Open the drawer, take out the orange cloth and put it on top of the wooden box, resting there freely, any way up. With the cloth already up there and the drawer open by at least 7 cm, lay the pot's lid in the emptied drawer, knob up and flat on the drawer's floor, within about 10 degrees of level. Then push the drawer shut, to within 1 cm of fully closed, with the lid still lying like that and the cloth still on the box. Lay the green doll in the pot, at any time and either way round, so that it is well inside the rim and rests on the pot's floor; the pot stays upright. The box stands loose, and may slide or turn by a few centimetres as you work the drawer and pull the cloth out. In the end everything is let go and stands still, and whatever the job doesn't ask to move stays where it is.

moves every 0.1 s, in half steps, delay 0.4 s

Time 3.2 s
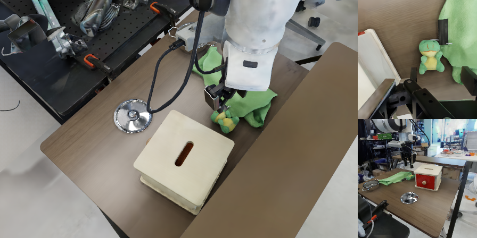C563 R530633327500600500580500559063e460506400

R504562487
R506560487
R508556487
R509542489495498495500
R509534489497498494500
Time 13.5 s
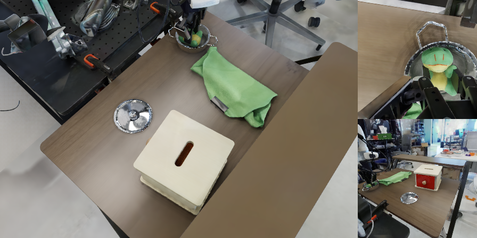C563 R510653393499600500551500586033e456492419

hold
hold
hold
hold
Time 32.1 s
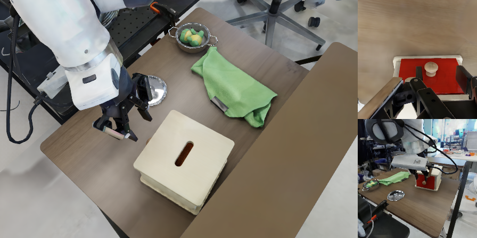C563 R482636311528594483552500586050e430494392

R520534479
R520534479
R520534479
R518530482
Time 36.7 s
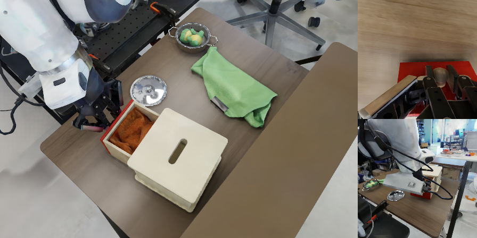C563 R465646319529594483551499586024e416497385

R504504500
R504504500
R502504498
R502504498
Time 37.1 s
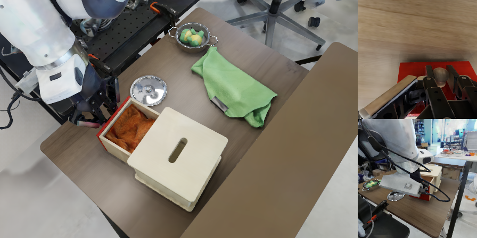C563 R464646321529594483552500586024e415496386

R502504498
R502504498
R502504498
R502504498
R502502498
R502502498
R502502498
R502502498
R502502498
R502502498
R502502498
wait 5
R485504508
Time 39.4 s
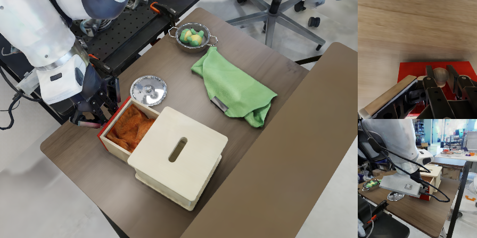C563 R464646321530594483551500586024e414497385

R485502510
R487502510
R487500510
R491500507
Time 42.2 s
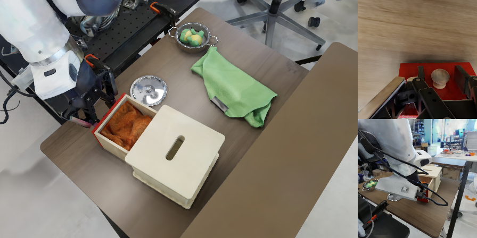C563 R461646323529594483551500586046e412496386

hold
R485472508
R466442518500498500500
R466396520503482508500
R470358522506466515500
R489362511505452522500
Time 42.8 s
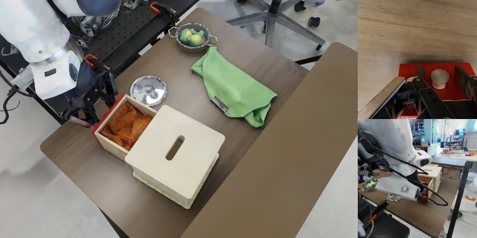C563 R461646323529594483551500586046e413494388

R507380505501448524500
R533432490495438525500
R551480473493430525500
R565514458491422523500
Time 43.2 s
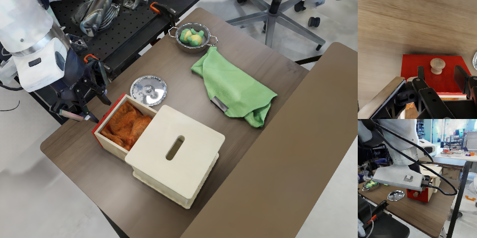C563 R459634323529595488542499591046e413488397

R574534446491418523500
R577542440493418521500
R575544438492420519500
R554540449496444513500
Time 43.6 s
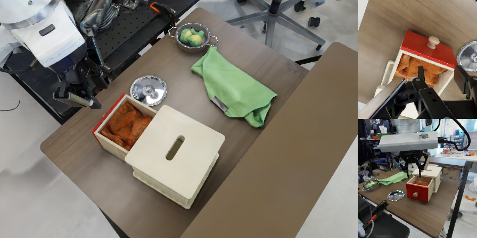C563 R463620322519598493510505599046e418482408

R531534462499466506500
R513528474500482502500
R504524481500490502500
R502520488500492502500
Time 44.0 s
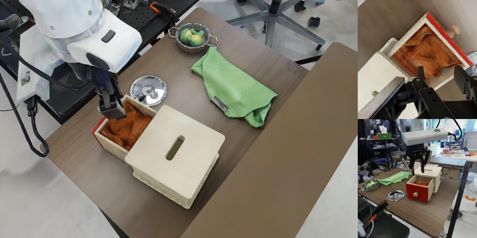C563 R475622316510599494467509594046e421486401

R505520489500494502500
R505518491
R505514493
R503508496
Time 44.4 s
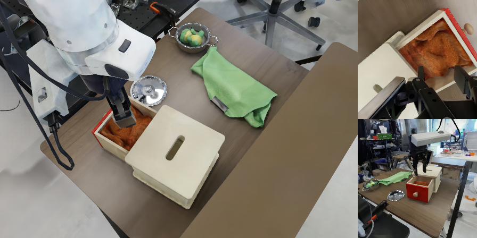C563 R476623314509599494462509592046e422488397

hold
hold
R498496502
R498496502
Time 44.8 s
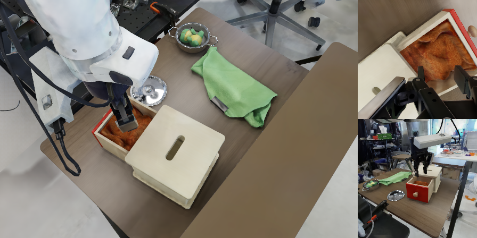C563 R476626313508600495460508591046e422489395

R498496502
R498496502
R498496502
R498496502
R498496502
R498496502
R498496502
R499498504
R499498504
R499500506
R499500506
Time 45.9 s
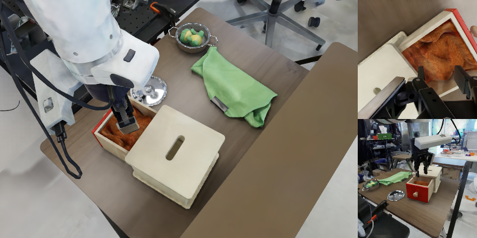C563 R477626312509599495460508591046e422490395

R499500504
hold
hold
hold
hold
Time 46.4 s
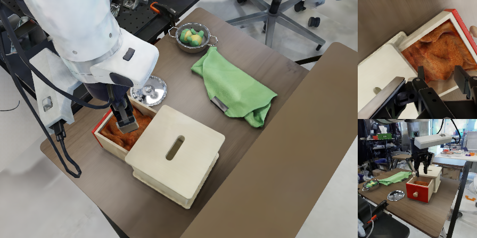C563 R477626313508600495460508591046e422490395

hold
R504518500
R504536498
R506536497
R507546493
R507550491
R507550489
R507542489
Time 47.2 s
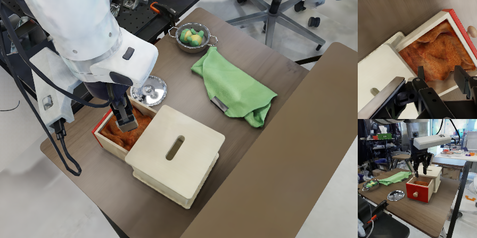C563 R476627314509600495459508591046e422490394

R508538487
R508534487
R510532485
R510534485
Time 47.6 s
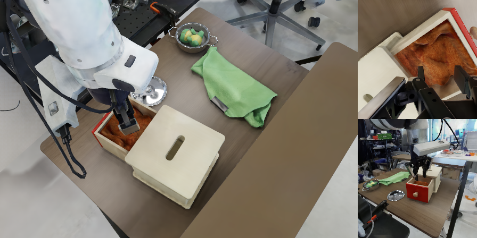C563 R476632314509599496459508591046e422492392

R510534485
R510534485
R510530483
R510524483
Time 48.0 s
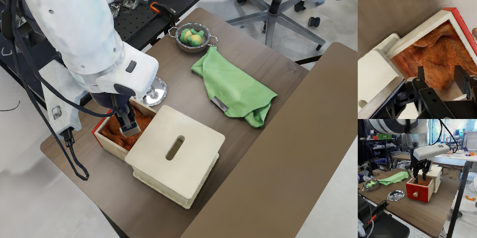C563 R476635314509599496459508591046e422493390

R510520483
R510520483
R508518483
R508518483
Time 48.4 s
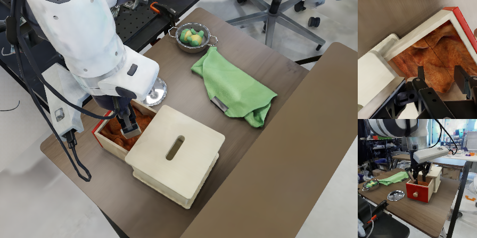C563 R476637315509599496459508591046e423494389

R508518487498502500460
R507514489500502500460
R503510496500500500460
R500504498500500500468
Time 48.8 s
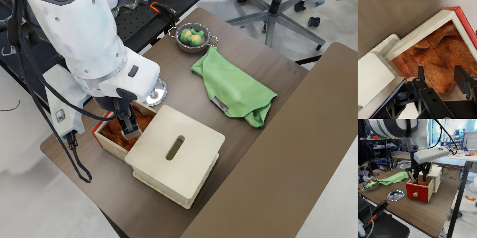C563 R477637314509599495459508591046e423495389

R496504502500500500478
R497506504502500500488
R495506507502500500491
R495506507502500500491
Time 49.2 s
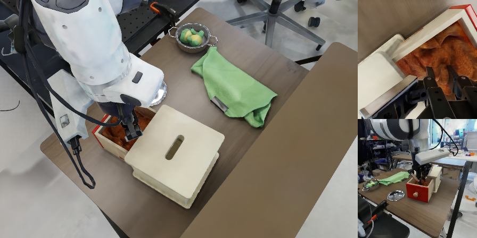C563 R478638312509599494460509591018e424496387

R495506507502500500491
R495506507
R495506507
R495506507
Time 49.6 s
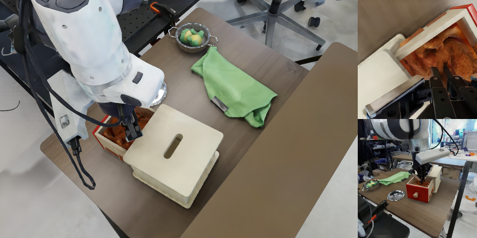C563 R478638312509599494460509591010e424496387

R495506507
R495506507
R495506507
R495506507
R495506507
R495508507
R495508507
R495508507
R495508507
R489484509
R485460512
R480436517
R476414521
R475388527506498503491
R474366532507496507491
R476348533509496511491
R478336533509496511491
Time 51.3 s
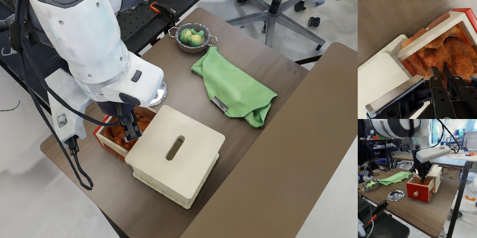C563 R478635310509599493461510591010e424495389

R483334528512494513491
R493334521511494511491
R541382493509494507491
R587432469508494503491
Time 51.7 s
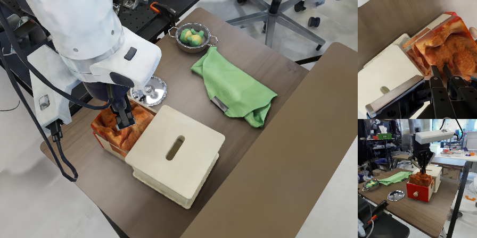C563 R476618311505600495462506592010e422488398

R623482448508496499491
R639514432508498499491
R624526432508498501491
R605526434508500501491
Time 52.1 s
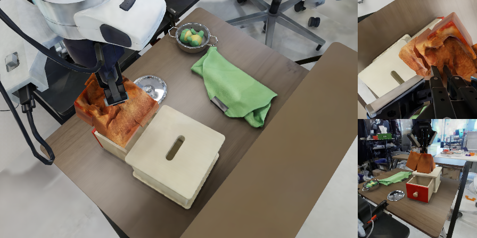C563 R477599309500600496461503592010e423484404

R563512454508500501491
R533498472506500501491
R511486489
R500480500
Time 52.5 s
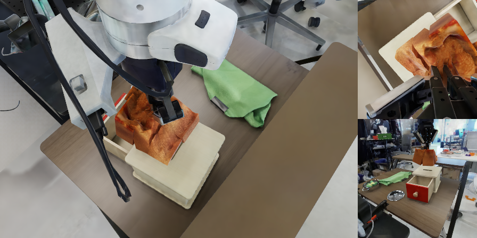C563 R496600301500600497459503591010e428492394

R499478506
R499480510
R499484510
R499488510
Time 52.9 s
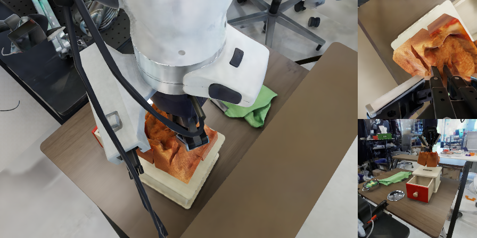C563 R502603296501600498460502592010e432499387

R499492508
R499494506
R499496506
R499498506
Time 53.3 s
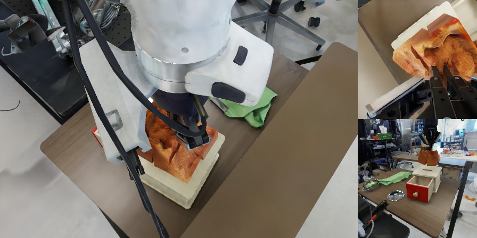C563 R502601296499600500460500592010e433499387

R499500504
R499500504
R499502504
R499502504
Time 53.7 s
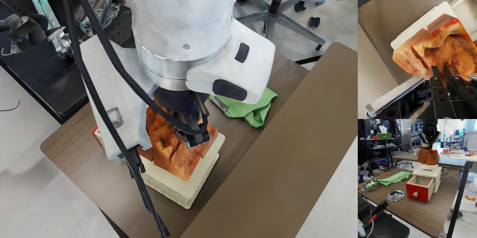C563 R502601296499600500460500592010e433499388

R499502504
R497500504
R498500502
hold
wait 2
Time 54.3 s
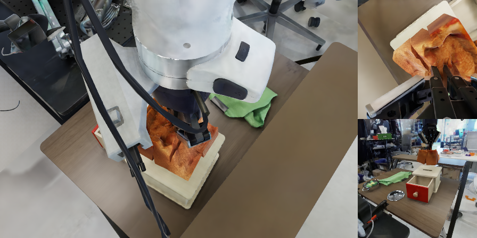C563 R502601297499600500460500592010e433498388

hold
hold
hold
R501528496
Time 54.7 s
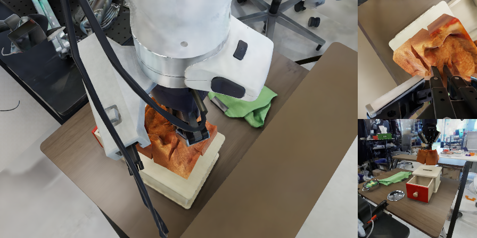C563 R502600297499600500460499592010e432498388

R501554496
R503578494
R503592490498502498491
R502574486
R502548484
R504524483
R504510483
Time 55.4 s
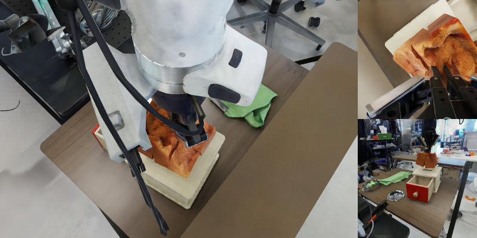C563 R502608298500600501459499591010e433499387

R504508483
R504508483
R502508486
R502508488
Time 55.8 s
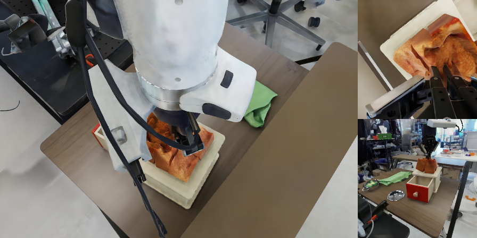C563 R502613298501600502460499591010e433501385

R505508491
R505504493
R503504496
hold
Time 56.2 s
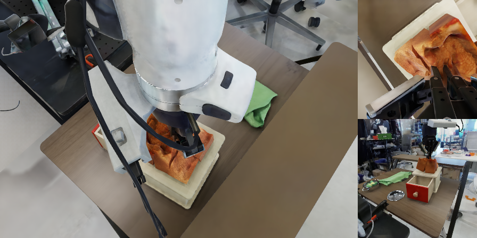C563 R501613297501600500459500591010e433501385

hold
hold
hold
hold
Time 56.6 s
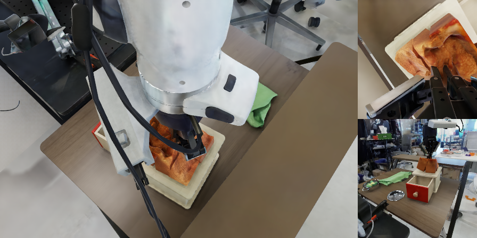C563 R502613296500600499460501592010e434502384

R498500502502500502529
R498500502502500502529
R498500502502500502528
R499500504502500502518
R499500504502500502508
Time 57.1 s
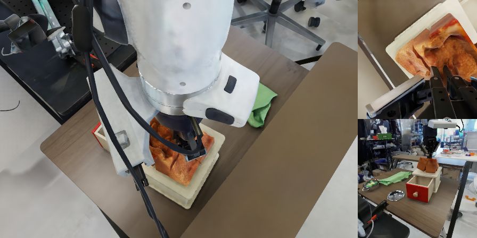C563 R502613296500600499460501592010e434502384

R499496504
R498494502
R498494500
R500496500
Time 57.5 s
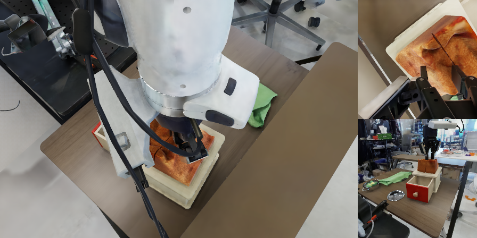C563 R502614296500600500460500592039e434503384

hold
hold
hold
R498462500
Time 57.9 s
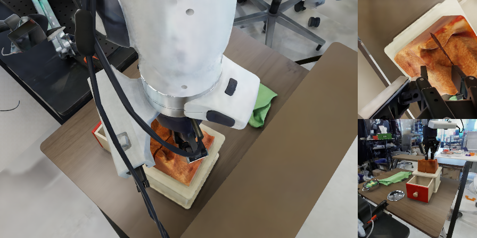C563 R502614296500600500460499592038e434503384

R498428500
R489418526500516496500
R480420553499532494500
R466452597499556490500
R448482630499574488500
R434508645496584484500
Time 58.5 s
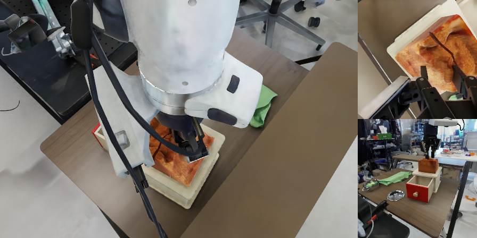C563 R502608295499600500462500592038e433500386

R422520653496590484500
R416534662494588485500
R410544669494586487500
R411554672492584487500
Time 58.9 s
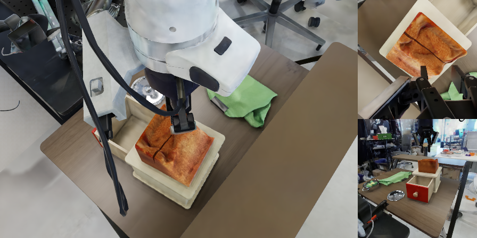C563 R501603305503600500487501599038e431493394

R411560672492582487500
R416572662492582487500
R418582649492582487500
R441608604493558491500
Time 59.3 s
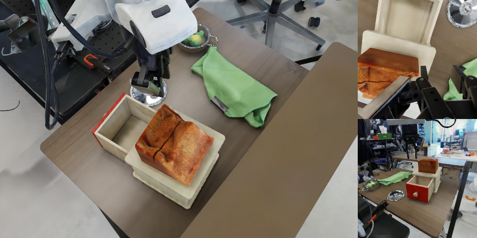C563 R491610327509600496535500594038e426483409

R461632561493534495500
R481628525496516497500
R498624502497510494500
R504588498499506494500
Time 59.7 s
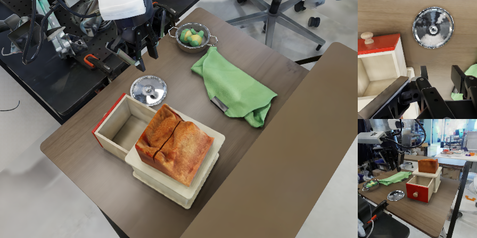C563 R483623349511599491567500574038e426480416

R507550493
R509520495
R507502495
R504496498
